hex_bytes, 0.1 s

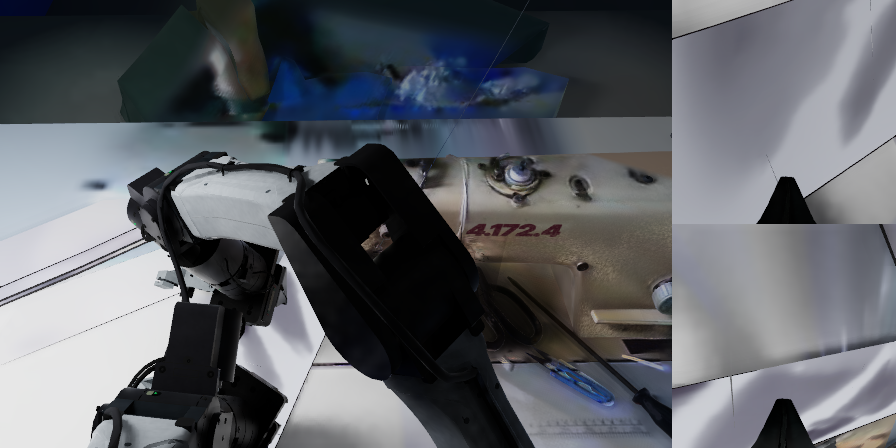R -72 659 453, 34 90 27, 22 -35 91, 0. L -78 660 291, 23 88 40, 52 -46 72, 0. Camera 675, 0 75 66, 100 0 0

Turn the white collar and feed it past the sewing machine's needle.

7E580180A7F57F37ADFFF7AD83C8127F78247B9FFF
